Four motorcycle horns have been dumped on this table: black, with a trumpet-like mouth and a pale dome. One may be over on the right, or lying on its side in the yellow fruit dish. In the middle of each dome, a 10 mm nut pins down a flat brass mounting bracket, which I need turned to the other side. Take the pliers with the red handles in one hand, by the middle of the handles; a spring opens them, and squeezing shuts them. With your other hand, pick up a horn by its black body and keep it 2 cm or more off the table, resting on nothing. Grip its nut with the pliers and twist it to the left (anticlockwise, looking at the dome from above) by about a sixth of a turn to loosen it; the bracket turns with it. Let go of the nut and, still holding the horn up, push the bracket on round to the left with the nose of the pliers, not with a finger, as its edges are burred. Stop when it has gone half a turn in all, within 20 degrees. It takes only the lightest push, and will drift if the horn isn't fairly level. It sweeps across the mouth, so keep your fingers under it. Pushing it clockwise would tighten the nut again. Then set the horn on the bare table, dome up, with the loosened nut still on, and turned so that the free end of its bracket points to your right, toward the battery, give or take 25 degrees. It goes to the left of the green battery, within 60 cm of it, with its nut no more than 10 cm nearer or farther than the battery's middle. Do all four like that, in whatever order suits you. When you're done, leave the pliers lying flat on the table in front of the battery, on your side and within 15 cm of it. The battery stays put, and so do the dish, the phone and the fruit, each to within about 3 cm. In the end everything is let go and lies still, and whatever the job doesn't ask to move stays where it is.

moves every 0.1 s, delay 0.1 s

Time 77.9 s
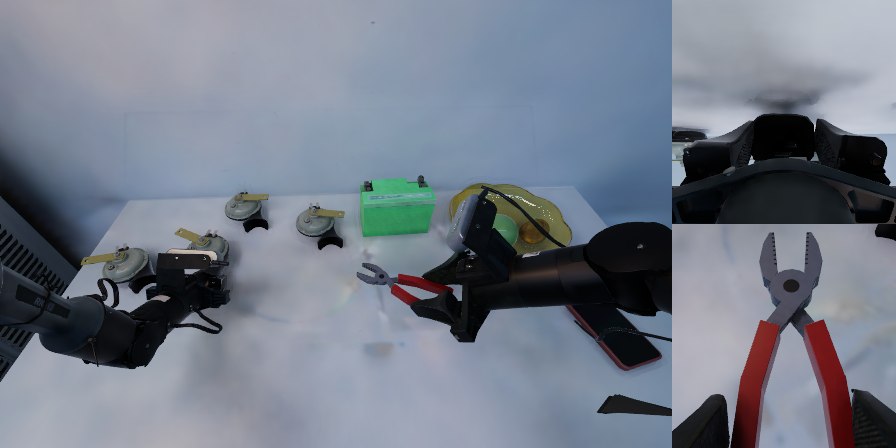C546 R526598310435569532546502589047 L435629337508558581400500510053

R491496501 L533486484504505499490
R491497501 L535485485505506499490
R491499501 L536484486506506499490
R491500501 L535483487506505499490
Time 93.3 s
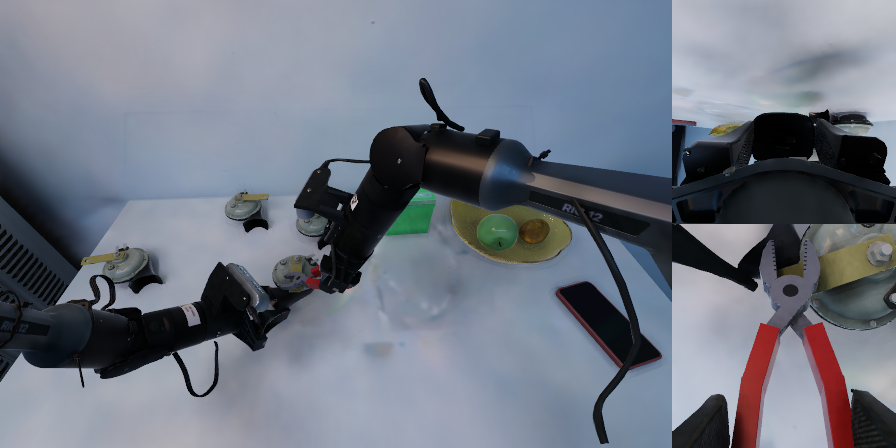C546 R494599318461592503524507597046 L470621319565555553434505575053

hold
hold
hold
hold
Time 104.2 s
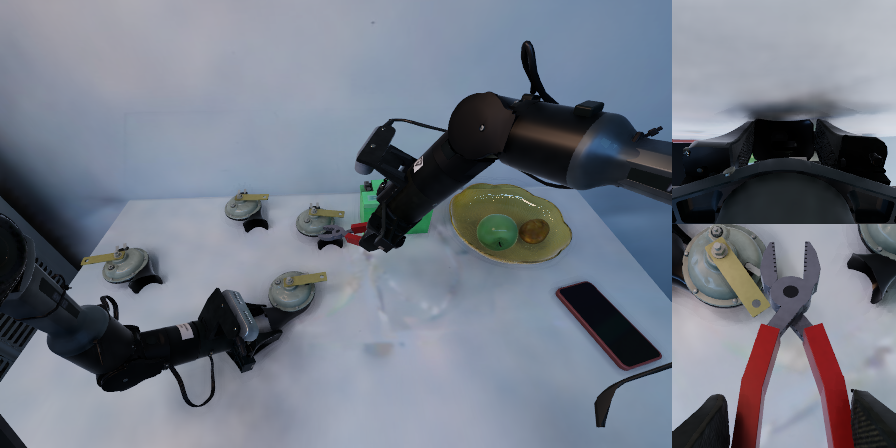C546 R509590332455587521539498592046 L466634317569555548443501582054

R485507513497488497500 L502474501
R486508512497489497500 L504472501502501497490
R491507507498493497500 L505477502503501497490
R493506505498494498500 L505480503503501497490
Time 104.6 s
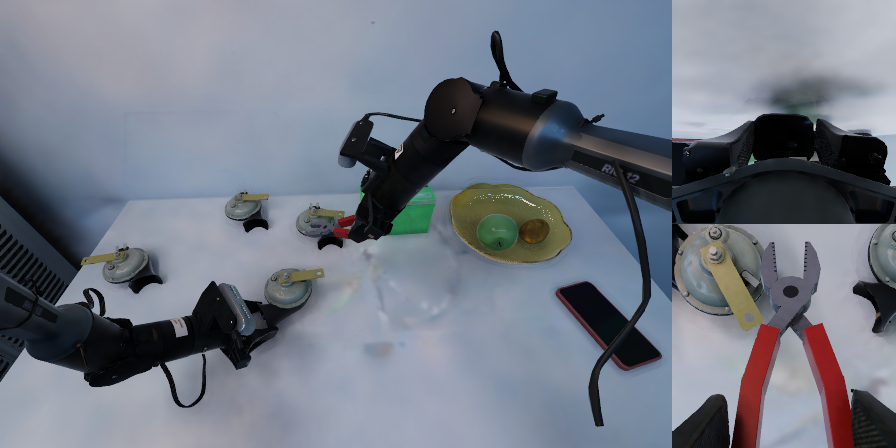C546 R504591336455588515529499596046 L465630316567557547442501581054

R493506505498494498500 L504481503503501497490
R493506505498493498500 L504480503503502497490
R493506504498494498500 L504479503504502497490
R494506504497494498500 L504479504504502497490
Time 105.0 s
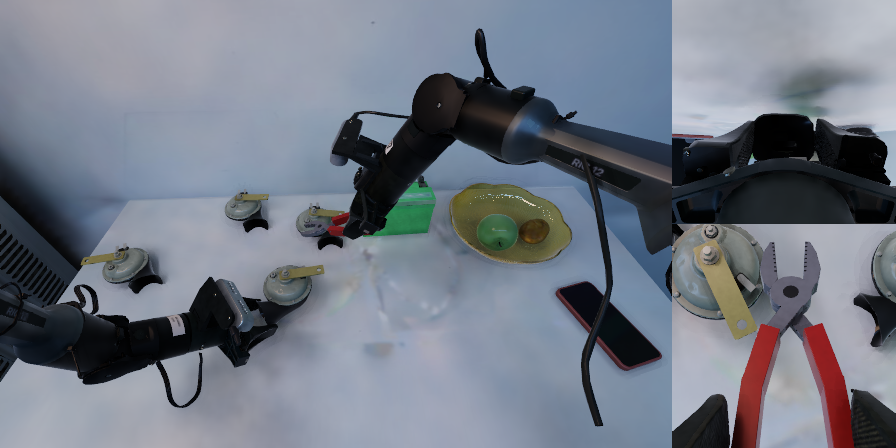C546 R502592338455589512523499597046 L465627315568557547442502581054

R494505504497495498500 L503479506504501498490
R495505503498495498500 L502481506504501498490
R497505501498497498500 L502484507504501498490
R498505500 L503486507504501497490
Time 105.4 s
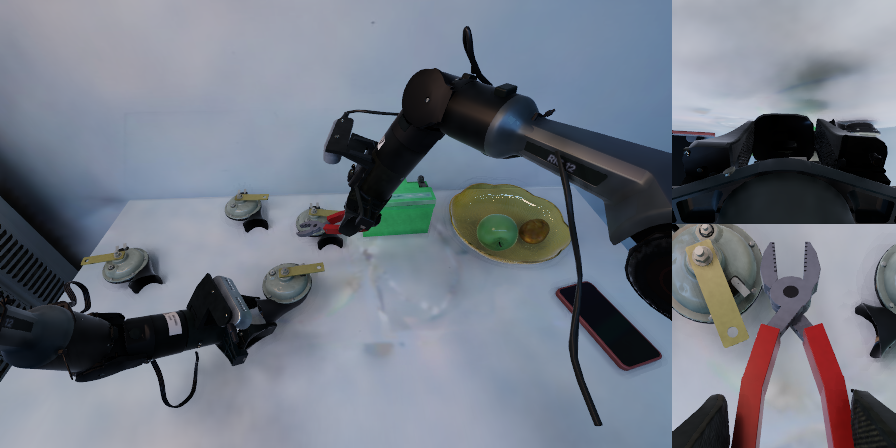C546 R500592340456589509518499598046 L465624315568557546442503581054

R499505499 L503487507505501498490
R499504498 L503487507505501498490
R499504498 L503487507505501498490
R500505498 L503488506504501498490
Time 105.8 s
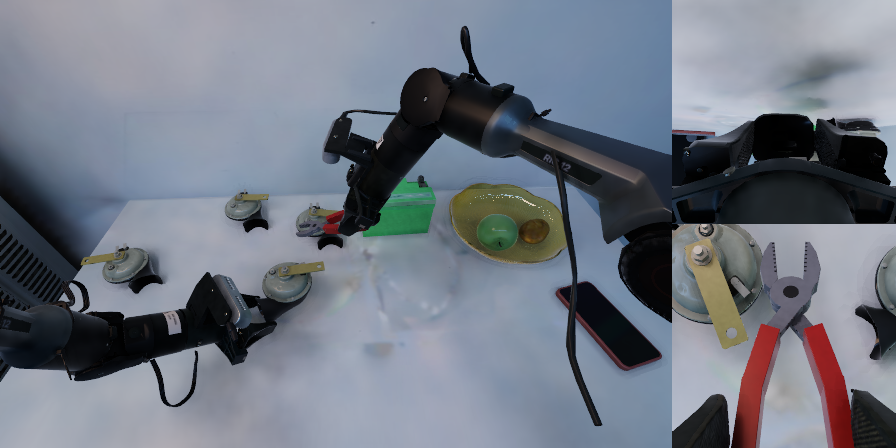C546 R500592340456589508517500598046 L465623315568557547442502582054

R500504499 L503491504503501498490
R499503499 L503494502
L502498500
hold
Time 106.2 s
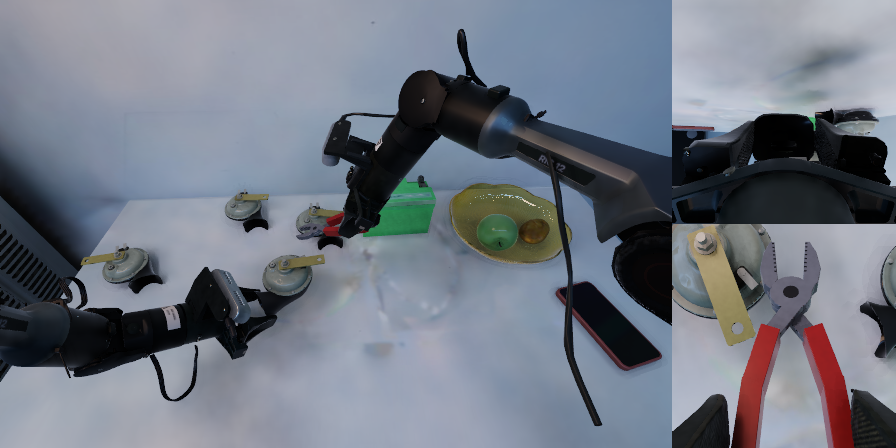C546 R500593340456590507517501599046 L466621317569554548443500582054

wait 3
R501504500
R502509500500500501500
R503516499
R503520499
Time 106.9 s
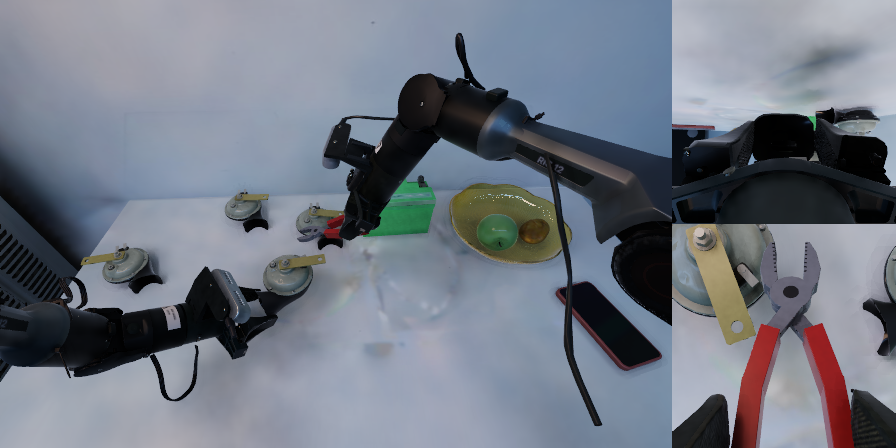C546 R501595339457590506517502599046 L466621317569554548443500582054

R506513494502502503500
R510506490502505503500
R511498486502508503500
R509495484502510503500
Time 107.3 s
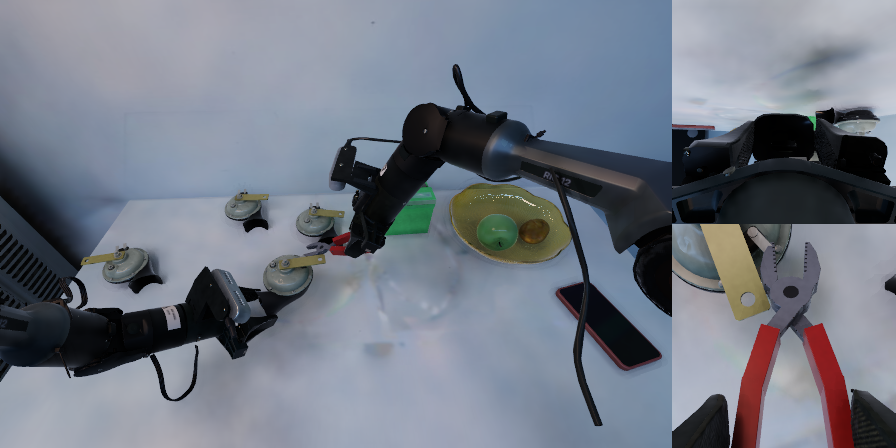C546 R503602336457590506518502598046 L466621317569554548443500582054

R507494482502512503500
R504495480501513502500
R502496479501512502500
R500497478501512501500
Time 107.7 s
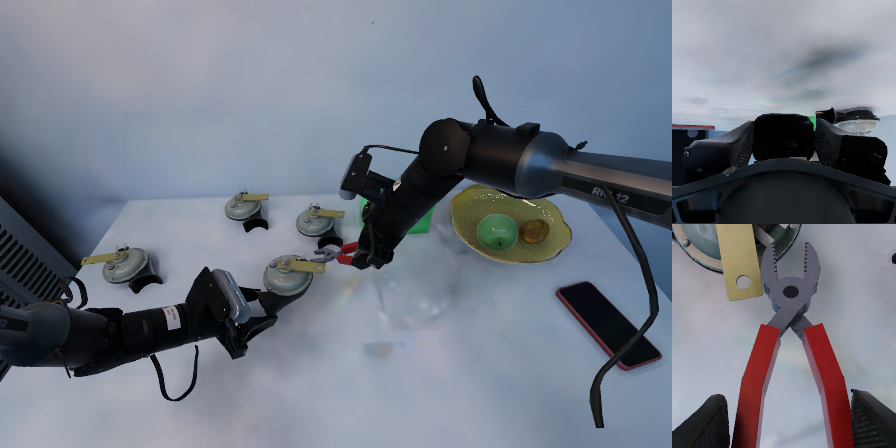C546 R506601329457590511530502595046 L466621317569554548443500582054

R499497479502512501500
R497497479502512501500
R495497479501512501500
R494497479501512501500
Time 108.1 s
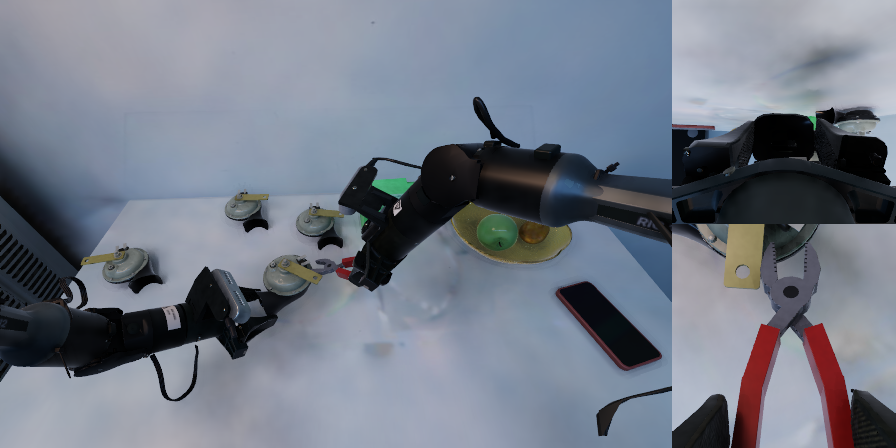C546 R505601322459590517541502591046 L466621317569554548443500582054

R492497480501512502500
R491497481501512502500
R493497489501508502500
R493496491502507501500
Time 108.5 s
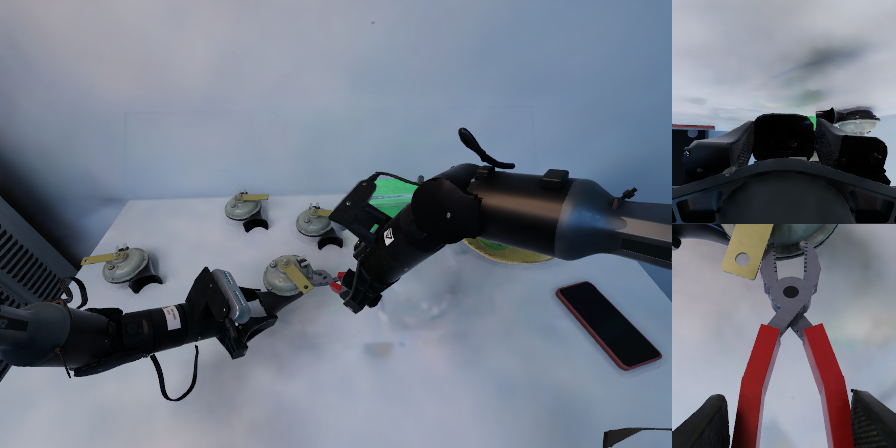C546 R502601315462590521552502585046 L466621317569554548443500582054

R492496491502506501500
R494496493502506502500
R494496494502505502500
R494496495502505502500
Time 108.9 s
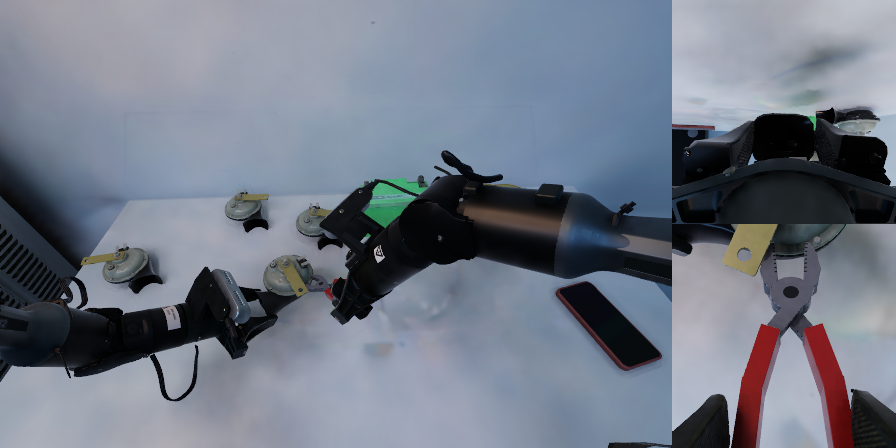C546 R501601312464590524558502581046 L466621317569554548443500582054

R493496495502505502500
R495496497502503502500
R495495497502503502500
R494495497502503502500
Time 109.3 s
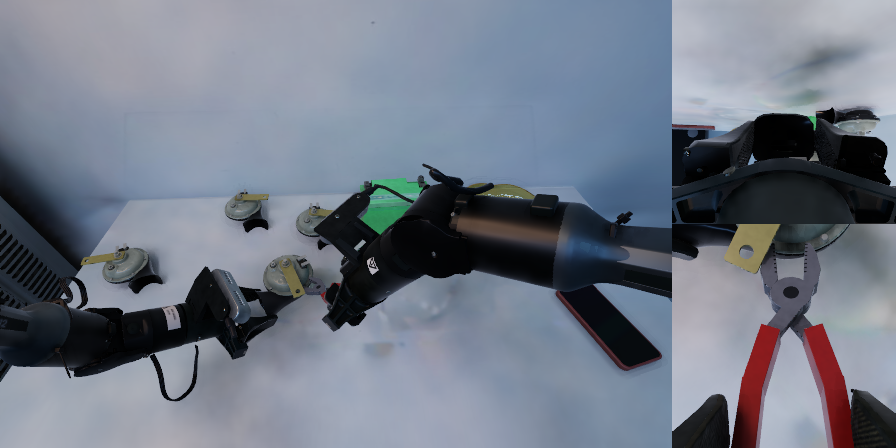C546 R499601310466590526562501578046 L466621317569554548443500582054

R493495496502503502500
R495495498502502502500
R496495500
R497496501
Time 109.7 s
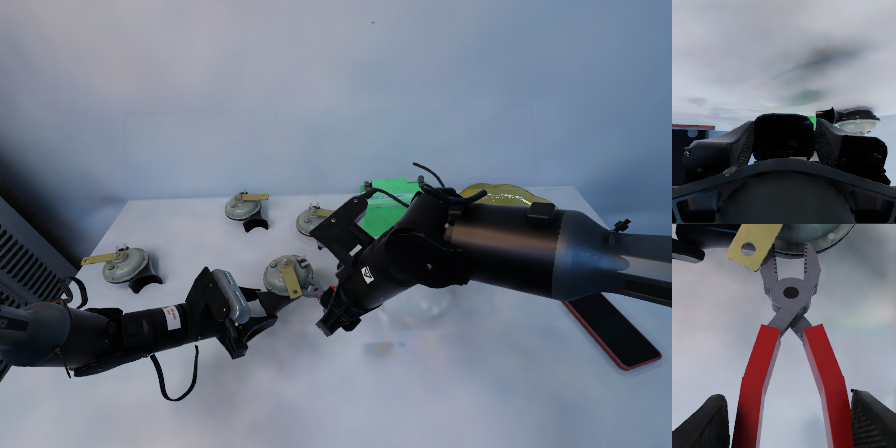C546 R498601309467590527564501576046 L466621317569554548443500582054

R498496502
R498495502
R498495502
R498496502
R498496502
R498497501
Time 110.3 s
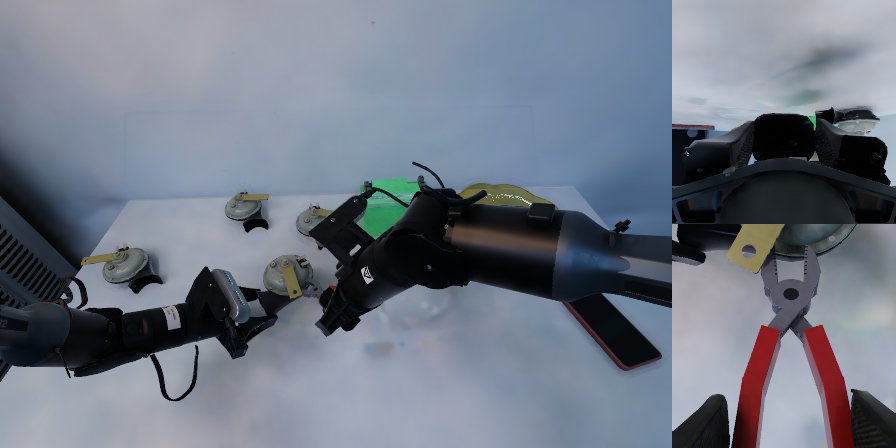C546 R498601309466590528564501577046 L466621317569554548443500582054

R499498500
hold
hold
hold
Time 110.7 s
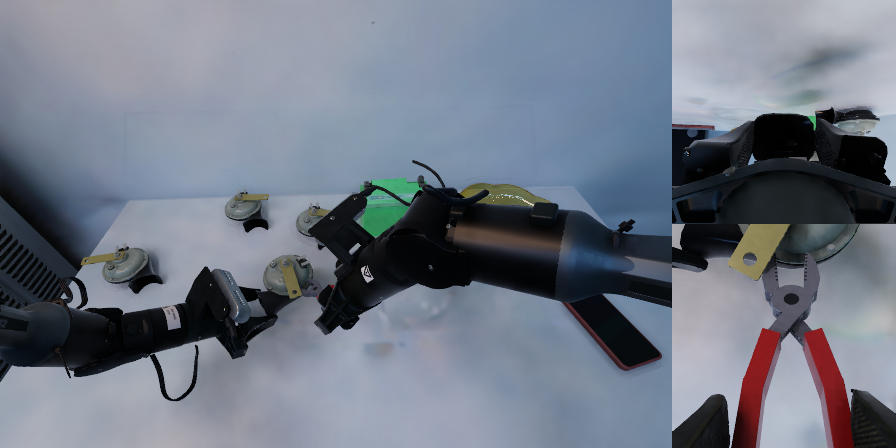C546 R497600309465589528564501577046 L466621317569554548443500582054

hold
R500500500499500500466
R501500500499500500466
R501500500500500500479
R500500499500500500487
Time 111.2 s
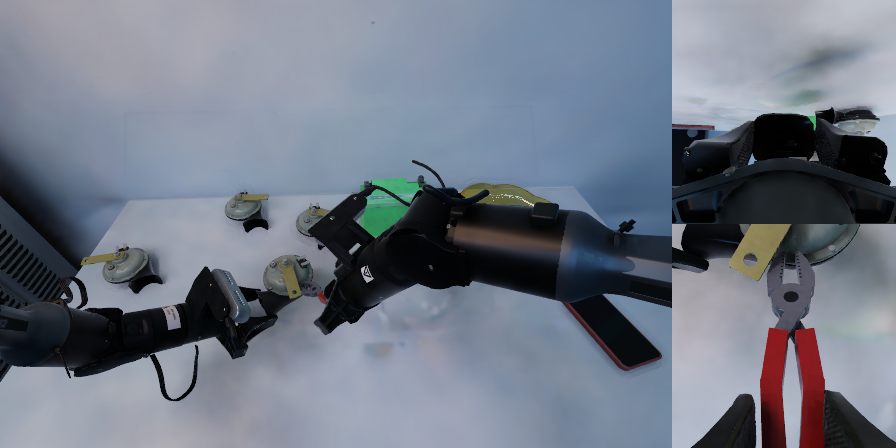C546 R497600309465589529564501577025 L466621317569554548443500582054

R500501499499500500487
R501501500499500500487
R506501497
R511500493
R520503494501501500490
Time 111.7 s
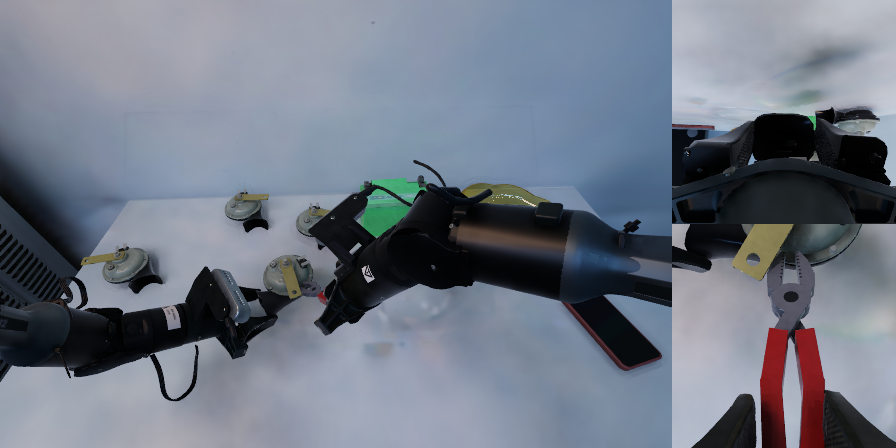C546 R498599308464589528564501577025 L466621317569554548443500582054

R526506497503502501490
R525515511506503502490 L496500503500497499490
R522521524508504502490 L492501507500493499490
R515518525508503501490 L492500507500493499490
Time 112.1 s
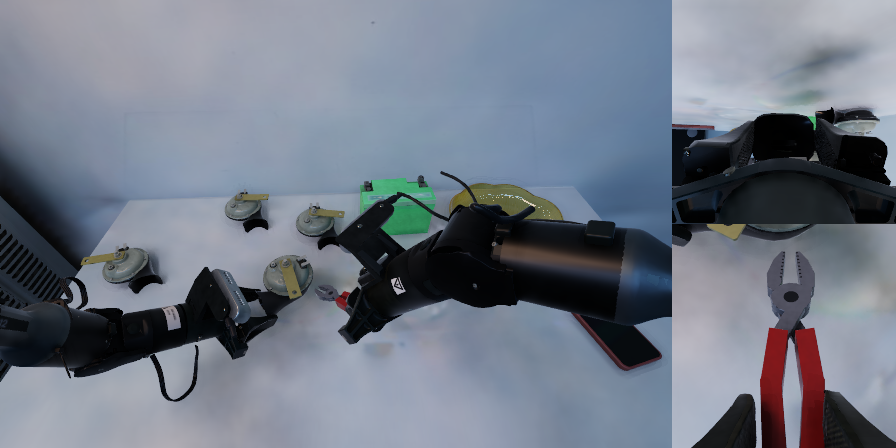C546 R505602308463587532566500575025 L466621317569554549442501581054

R514519526508502502490 L485501513500487500490
R515523527508502502490 L478502518500481500490
R517526526508502502490 L472504523500477500490
R517526523508501501490 L469504525501475501490
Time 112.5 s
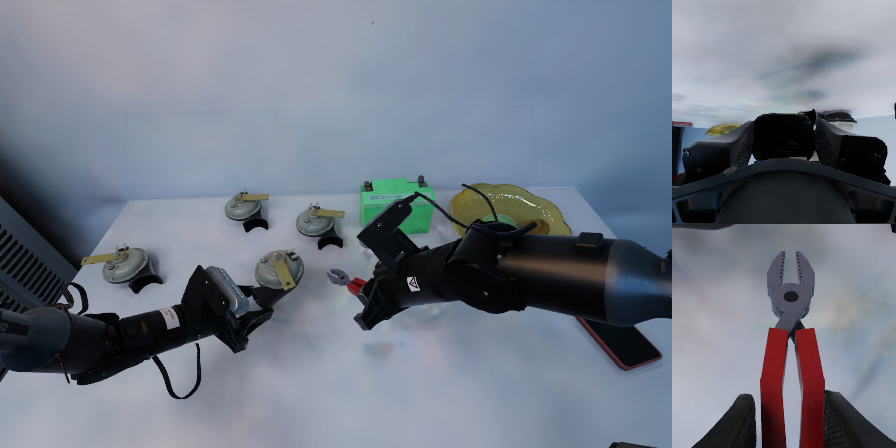C546 R509607317461582541569496573025 L462621320562553558431502572054

R517524519508501501490 L468505524501475501490
R518524518507501502490 L469505523500475501490
R519525515506501504490 L470505522500476500490
R520525512506500504490 L471504522500476500490
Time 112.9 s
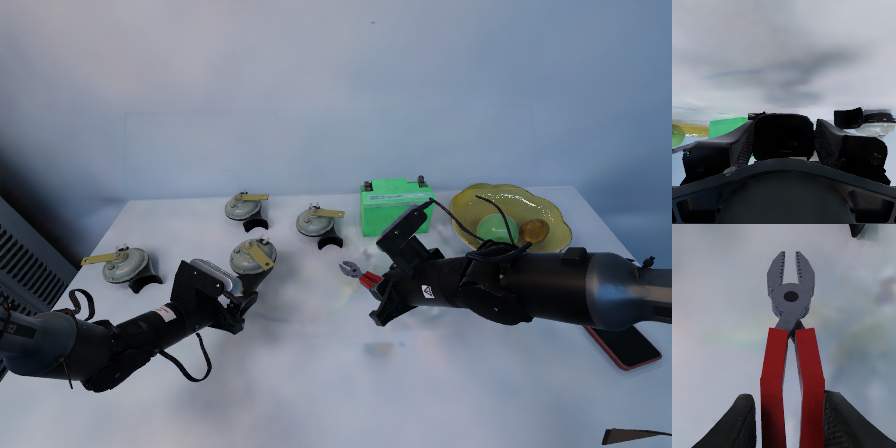C546 R515613323459577549570492571025 L453623328543553573413501550054

R521525507506499506490 L471504522500476500490
R522524504507498506490 L471503522500476500490
R522521499506499509490 L471502524501476501490
R520519494506498509490 L471500526501476501490
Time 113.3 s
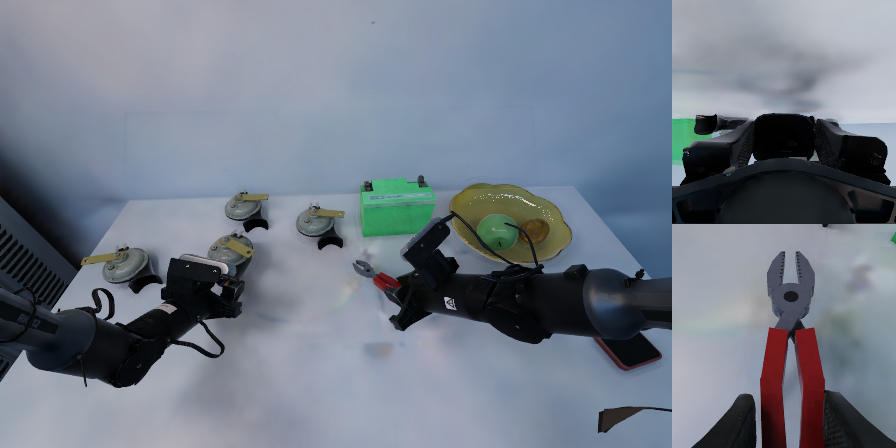C546 R522620326453570555571492570025 L444626334522554581403502525054

R517517490504497510490 L471499527502476500490
R514517487504497510490 L472499526502476500490
R509518488502498508490 L472499525502476500490
R506519490501499506490 L473498525502476500490
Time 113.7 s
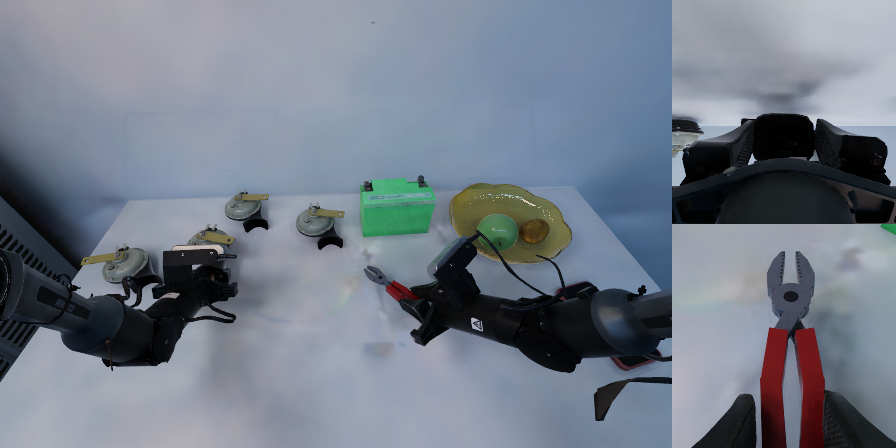C546 R527624323445561558570497571025 L435628341498554584400501497054

R503519494 L475499523502478499490
R503518496 L479500521501481499490
R503516497 L483500518501485499490
R504514498 L491503513501491499490
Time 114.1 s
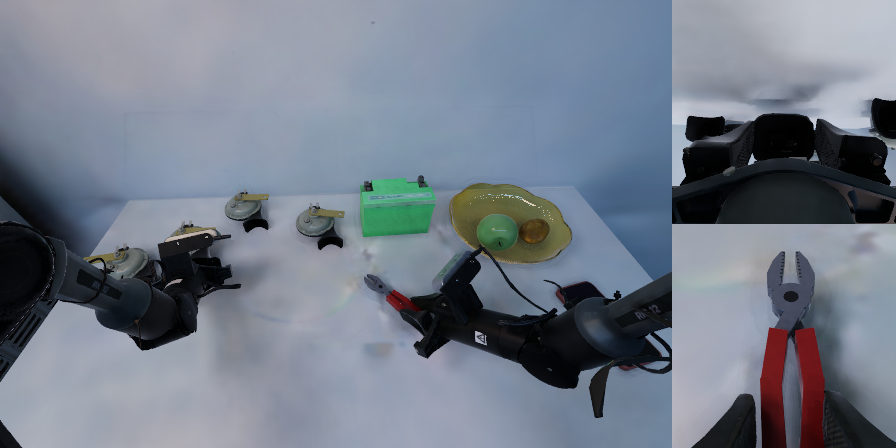C546 R527629322441557557569499572025 L427629347476554581404500472054

R504512498 L497505509501496500490
R504511498 L501505507
R504510497 L502502508503500500490
R504510497 L502499509504499500490
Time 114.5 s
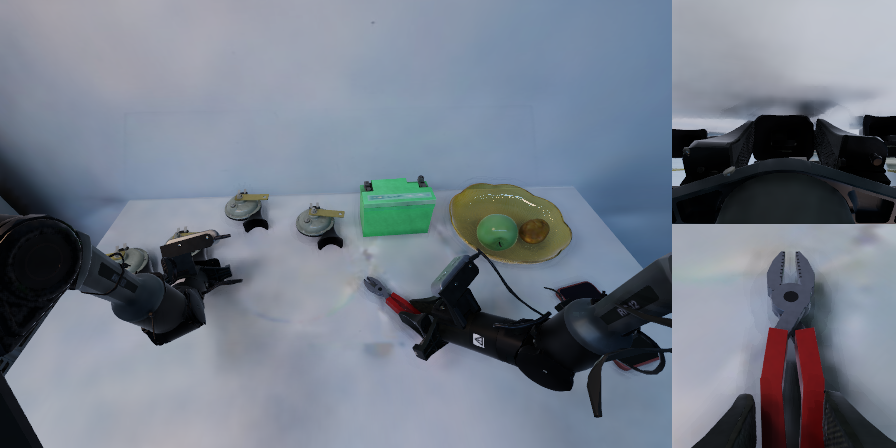C546 R527631322441557557569498572025 L425633348471556578406499466054

R504510497 L502500509504499499490
R504510497 L502502507503500499490
R504509497 L502502506
R504508497 L503501505
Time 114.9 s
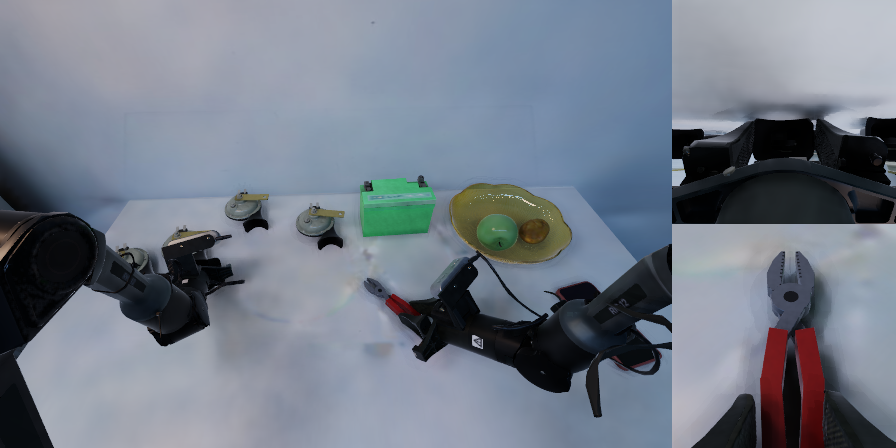C546 R527632322441557558569498572025 L424634349469553579407499464054

R504507497 L503501504
R504506497 L504501504
R504506497 L504501504
R504506497 L504501504
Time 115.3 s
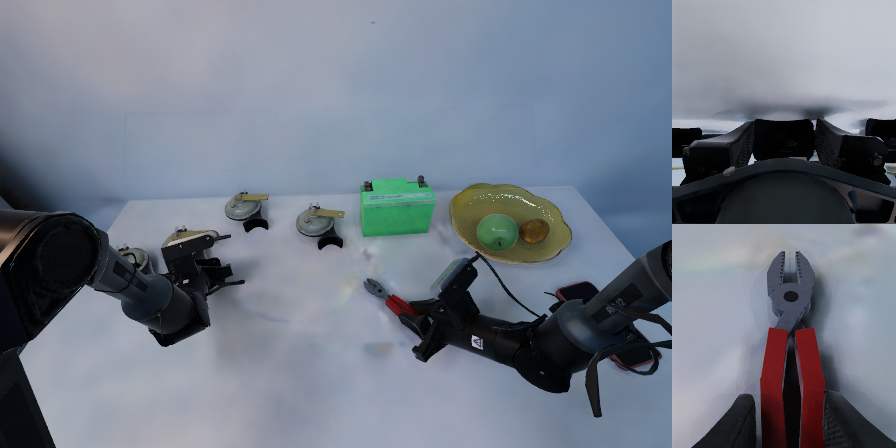C546 R527633322441557558569499572025 L424634350469552579407500464054

R503505498 L503501502
R502503499 L503501501
R502502499
R502502499
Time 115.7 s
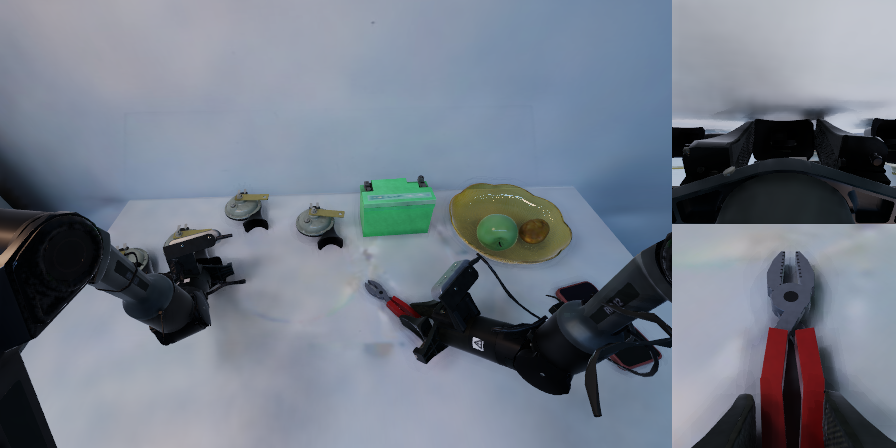C546 R528633321441557558569499572025 L425634350470552580406500465054

R501502499
R501502498
R501502498
R501502499
R501502499
R501502499
R500502499
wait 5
R500501499500500499540 L500500500499500500532
R500501499500500499540 L500500499500500500532
R500501499500500500540 L499500500500500500527
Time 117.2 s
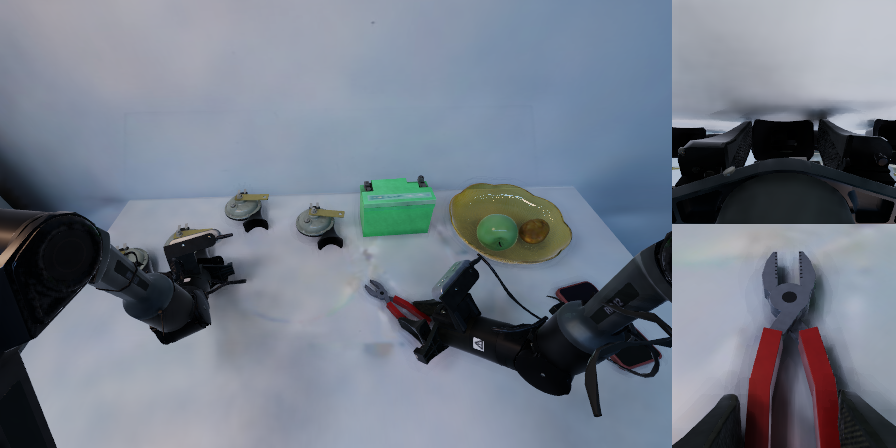C546 R528634321442557558570499572047 L425634350470553580406501465068

R500500499500499500533 L499499500500499500507
R499500499500499500519
R498496502501499501507
R498495502
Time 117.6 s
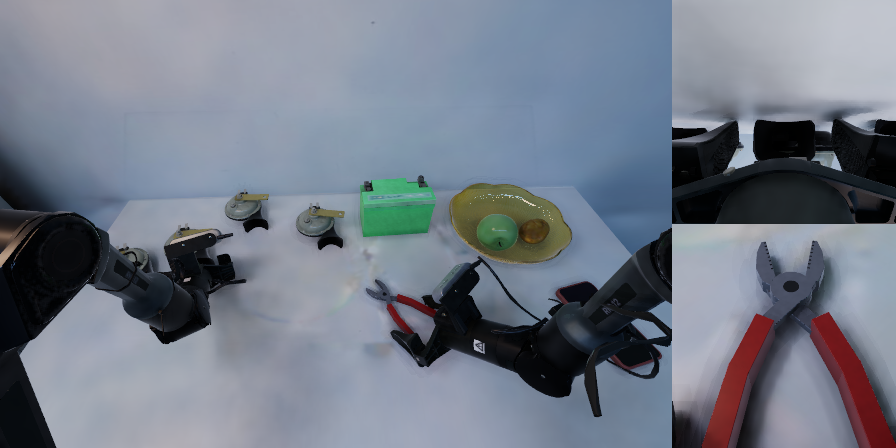C546 R529635321443559557570499571089 L425634350471553580406501465085

R498495502
R498495503
R498492503 L500496499
R499488503 L501492498
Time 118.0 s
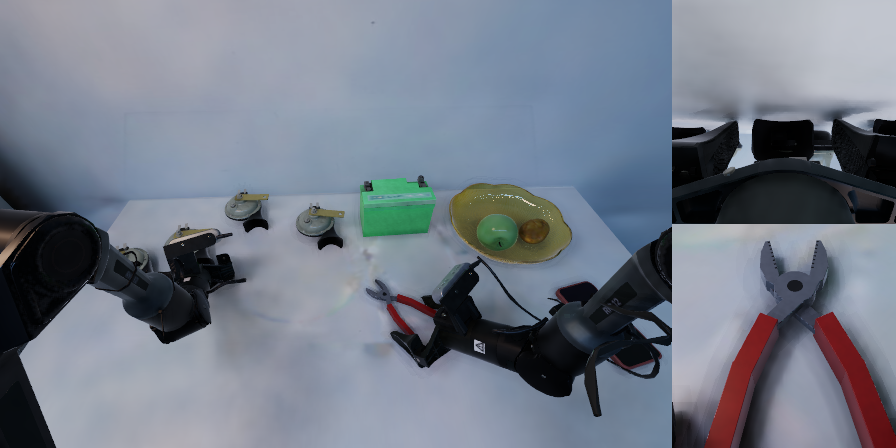C546 R529635320442559556569499572089 L425634350470553580407501465085

R499484503 L503482490
R499481502 L506476482
R499480499498500499500 L496480472499498501500
R499480496496499499500 L484488465498496501500
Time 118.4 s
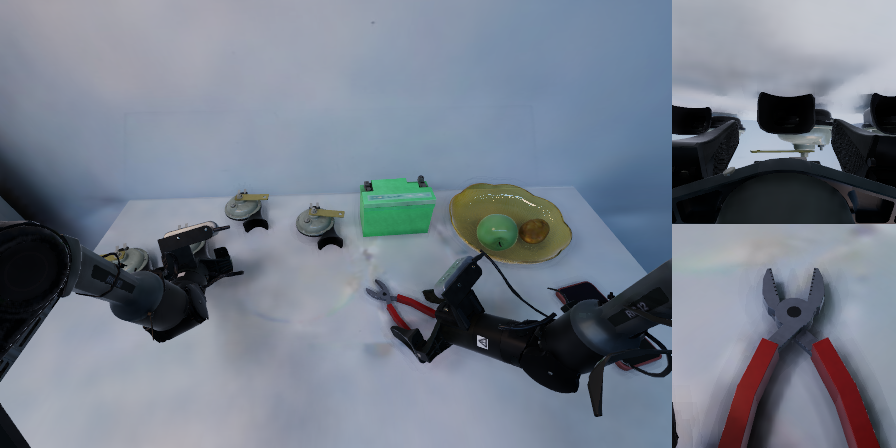C546 R529630321442558557569499572089 L426626348470551581406501465085

R499486496496499499500 L482496470497496500500
R500490495495499497500 L475502473498495500500
R503492495495500496500 L469505475498494500500
R504492495494500495500 L467507475498493500500
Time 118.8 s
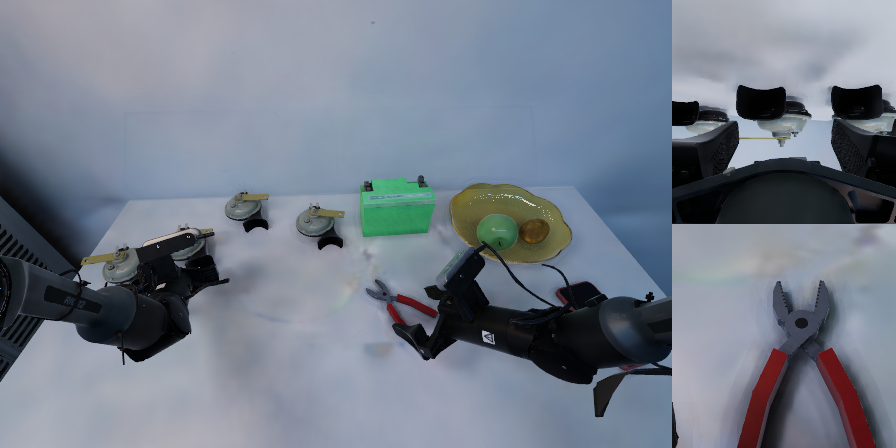C546 R529626319443562553569501573089 L421624339467552578408500461085

R502495496496500497500 L477504483499495500500
R503496497497501497500 L482502485500496500500
R503495499499501497500 L484502485501497500500
R503495500499502497500 L485502485500497500500
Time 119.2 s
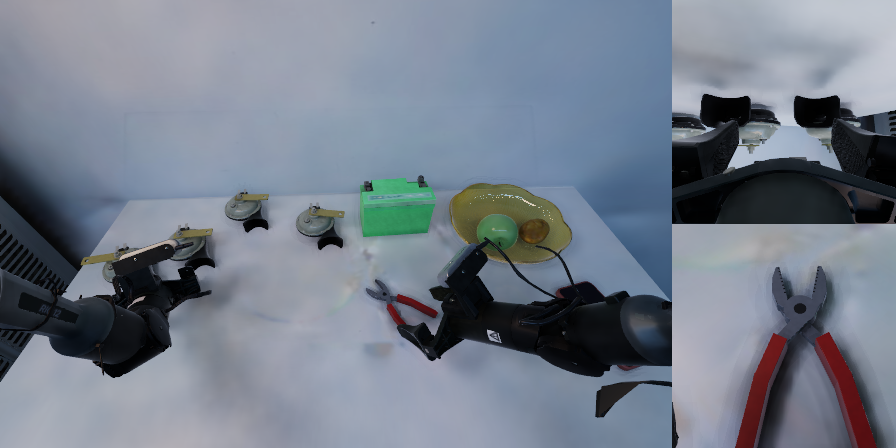C546 R531624318446567551569501572089 L413625334462554575411500455085

R503495500499501497500 L487502487
R502495500 L489502489500498500500
R501496500499501498500 L490502490
R501496501 L491501491501498500500
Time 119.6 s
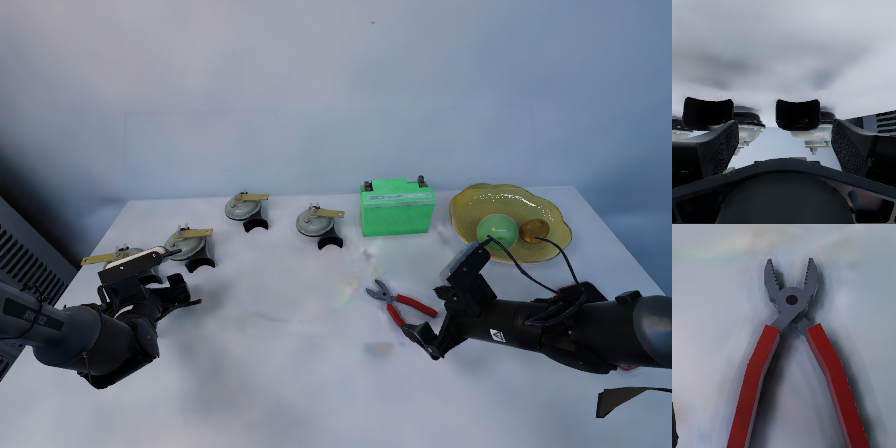C546 R532624317449570550570500571089 L410626330461555574412500453085

R501496501 L492501491501498500500
R501496501500500499500 L492501491501498500500
R500496501 L493501492
R500496501 L495500494
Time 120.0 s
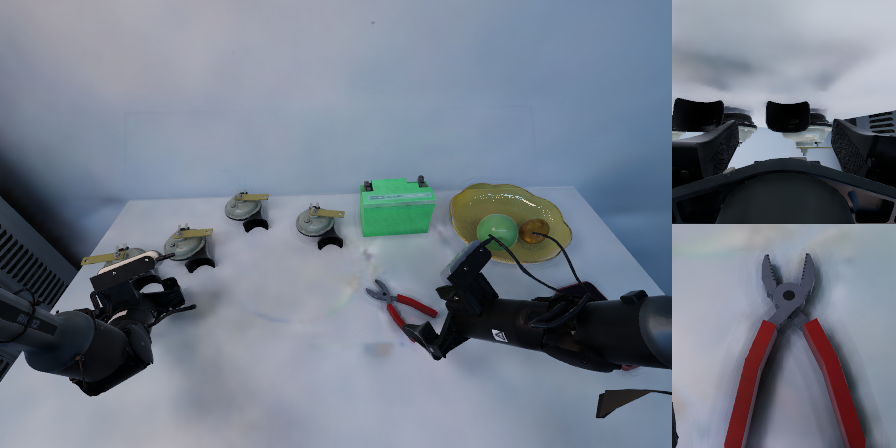C546 R533623317450571550570500571089 L408626328459554573413500451085

R499496502 L497500496
R499497502 L498500496
R499497502 L498501497
R499497502 L498501497
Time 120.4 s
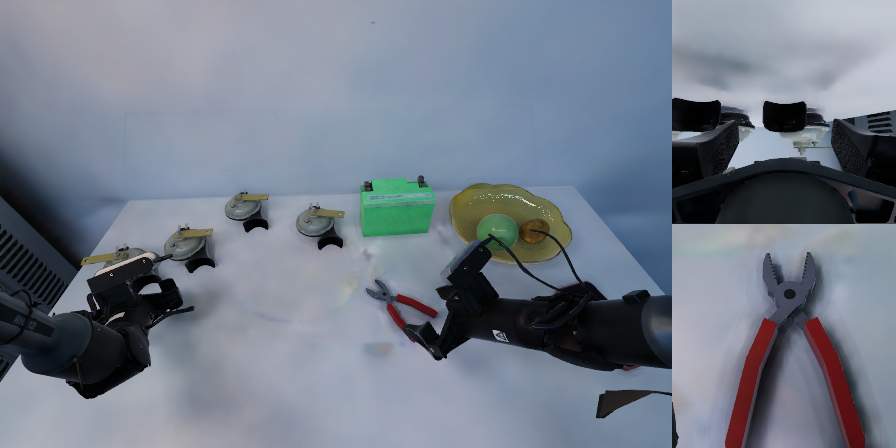C546 R533623317450571550570499571089 L407626328459554573413501451085

R499497502 L498500498
R499498501 L499501498
hold
hold
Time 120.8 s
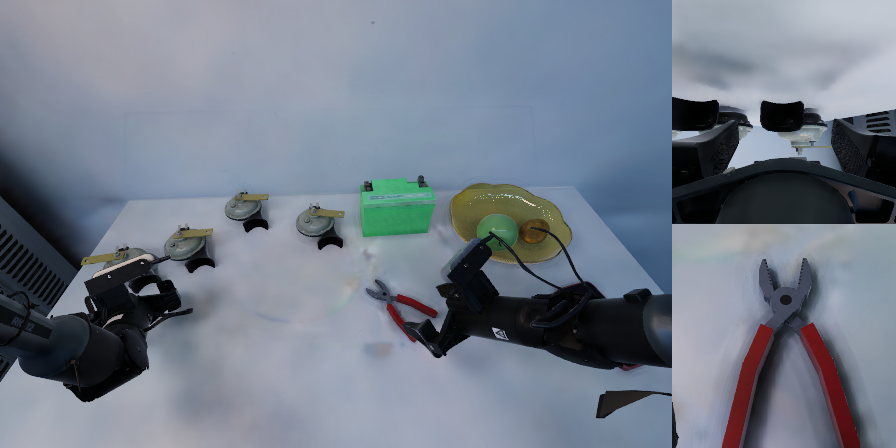C546 R533622317450571550571499571089 L407626327459554574413501451085

hold
hold
R495510506 L494505512499499500500
R490517510 L489509521
R488521512 L487510527499498500500
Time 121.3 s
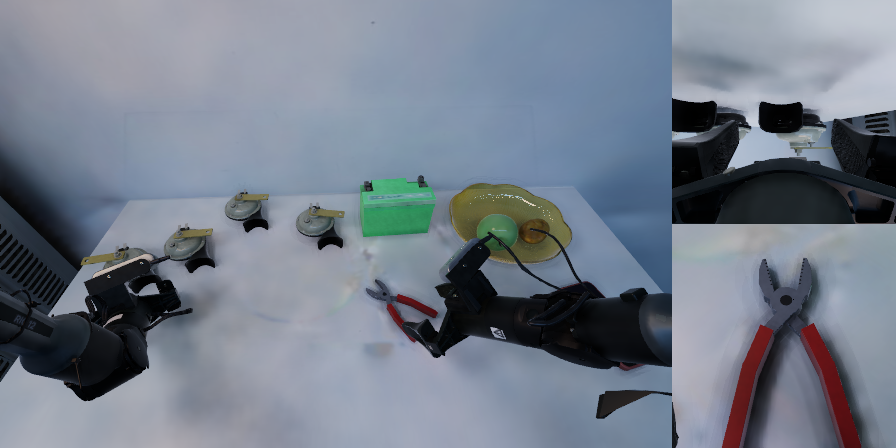C546 R532624318451571550571499571089 L405627328458554573413501450085

R488519512 L489510525
R492512508 L494507516
R495510505 L495508512
R498510503 L496509511
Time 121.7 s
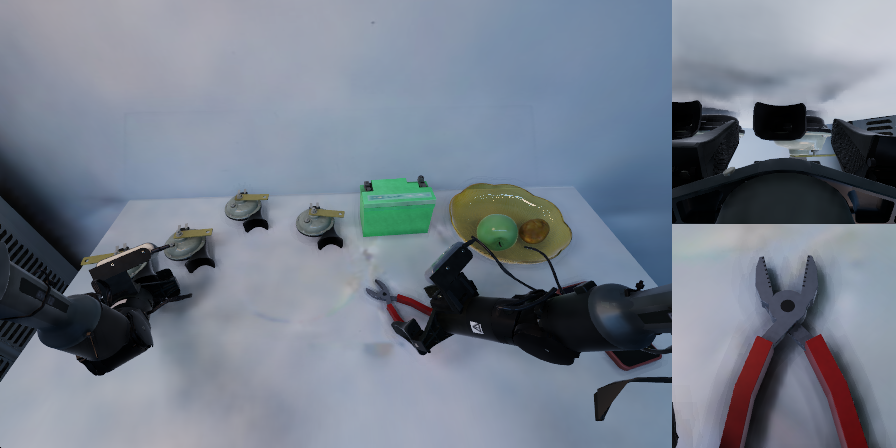C546 R529629321451571550571499571089 L402629335457554572415501448085

R498511502 L496510511
R499510501 L497508510
R499510501 L497507510
R499510500 L497505510
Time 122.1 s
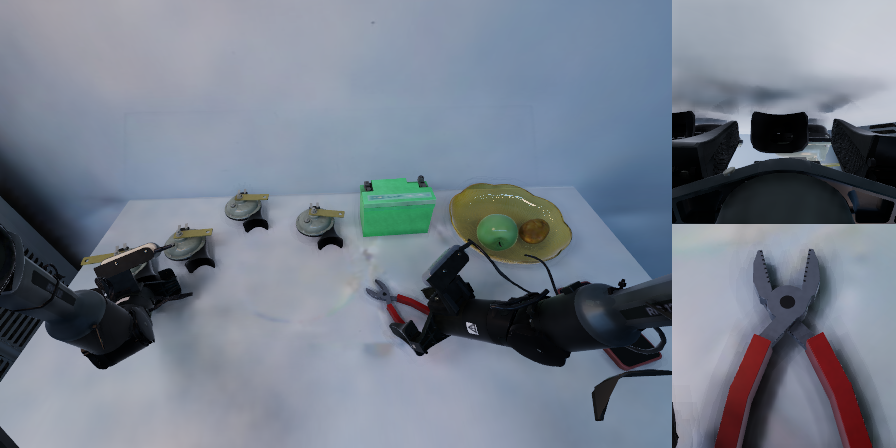C546 R528632322451571550571499571089 L400632337457555572414500449085

R500510500 L497505510
R500510499 L497504509
R500508499 L498503507
R500505499 L499501506
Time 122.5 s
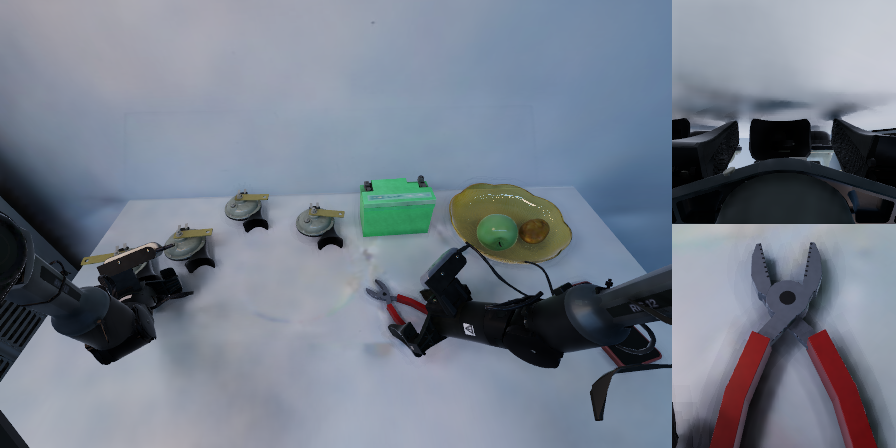C546 R528634322450571550570499571089 L400634339457555572414500449085

R501504498 L499499505
R501504498 L499498505
R501504498 L499499504
R501504498 L499499504
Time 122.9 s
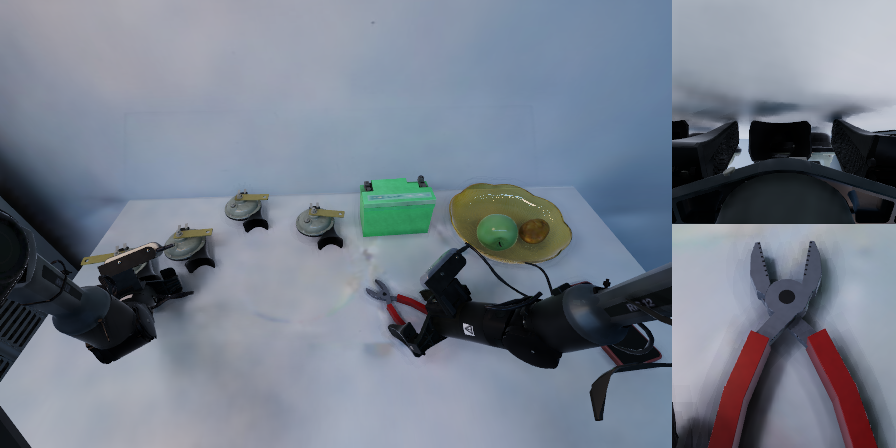C546 R528634322450571550570499571089 L399635340457555572414500449085

R501504498 L500499503
R501503498
R501502499
hold
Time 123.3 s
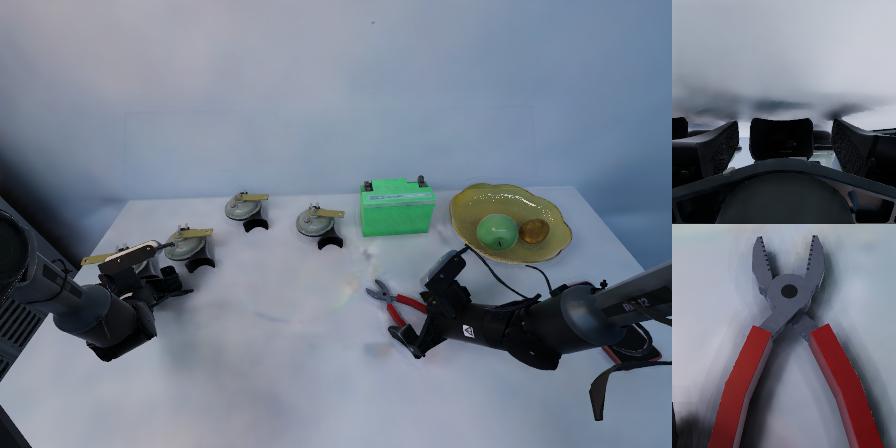C546 R528635322450571550570499571089 L399634340457555572414500449085

hold
hold
R500500499500500499460 L500501500499500500460
R500500500500500499460 L500501500499500500460
R500500500500500499469 L500501500499500500460
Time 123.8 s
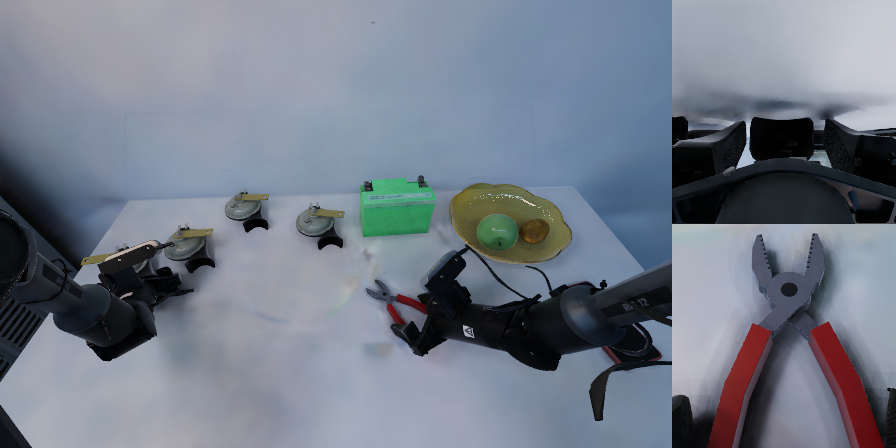C546 R528635322450571550570499571066 L399634341457555572414500449062

R500500500500500499487 L500501499499500500460
R500500500500500500494 L500501499499500500460
L500501499500500500460
hold
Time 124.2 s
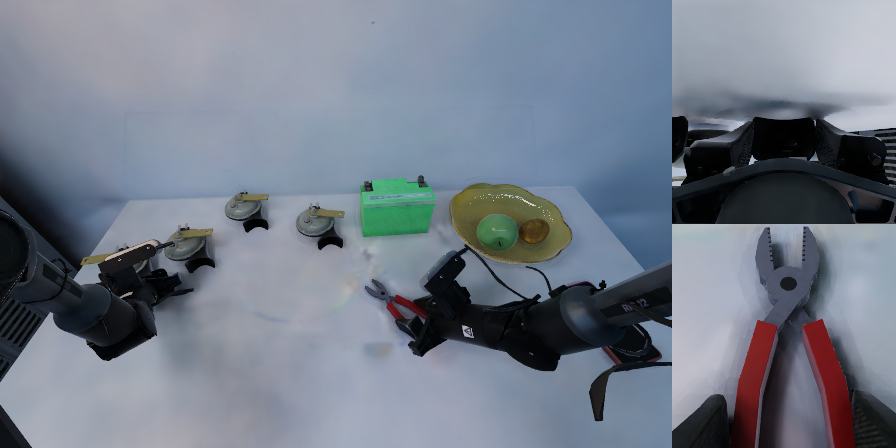C546 R528635322450571550570499571047 L399634341457555572414500449053

hold
R500492500 L501490499
R500484500 L501479499
R504471504501501498500 L511462496500503500490
R506462509503502496500 L519445494502506501490
R512465514505504494500 L529447494504509502490
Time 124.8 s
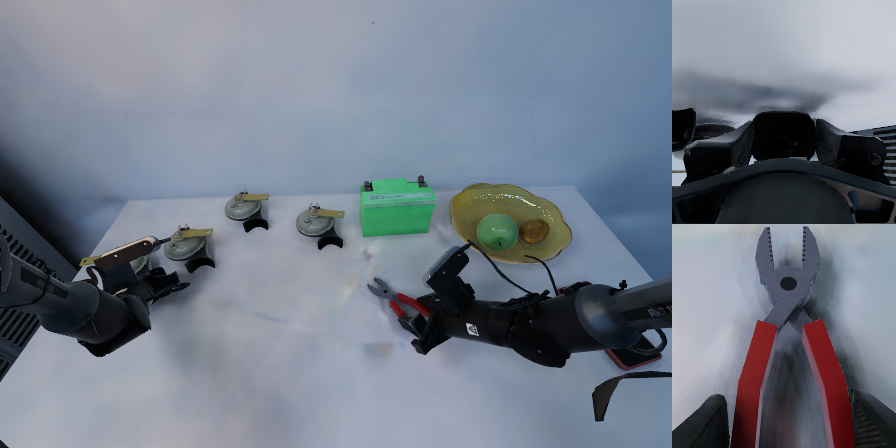C546 R529630321453572550571498571046 L401630338460560570413500450053

R517472515505506492500 L535458494506512503490
R519478515505506491500 L538469492505512503490
R514483512504504494500 L526478495505509502490
R512485509503503495500 L526481496506509503490
